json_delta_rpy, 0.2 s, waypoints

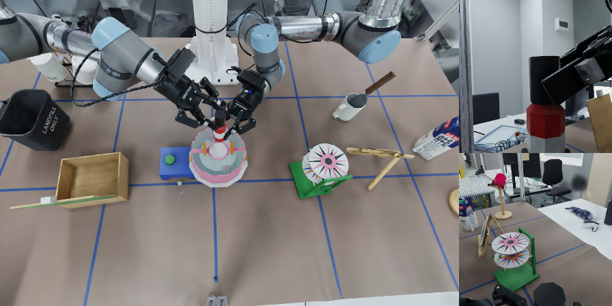R 528 11 326, 41 76 -50, 87 -49 -3, 49. L 526 19 252, 78 -63 -3, -63 -78 -2, 36. Camera 852 -1 823, -41 6 -91, 6 100 4

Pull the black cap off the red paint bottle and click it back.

{"right": {"position": {"x": -0.1, "y": 0.4, "z": -5.8}, "rotation": {"roll": 0.1, "pitch": -0.1, "yaw": 0.0}, "grip": 0.57}, "left": {"position": {"x": -0.7, "y": -0.5, "z": -0.2}, "rotation": {"roll": -0.1, "pitch": 0.0, "yaw": 0.0}, "grip": 0.00}}
